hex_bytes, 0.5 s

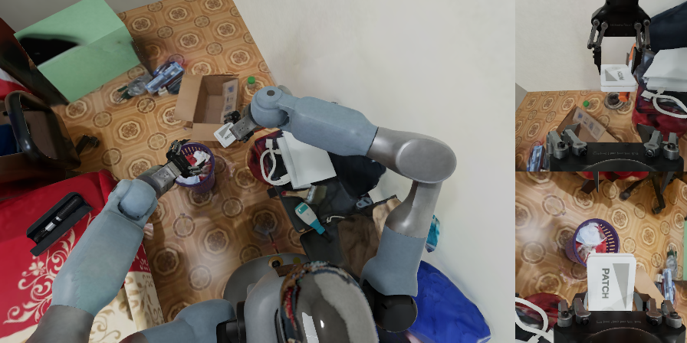R -91 824 451, -41 87 26, -60 -47 65, 63. L -196 790 364, 31 62 72, 58 48 -66, 78. Camera 1230, 0 94 34, 100 0 0

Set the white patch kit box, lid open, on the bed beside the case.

89B86F7BD7D483785383A8A083185581888E8103E5
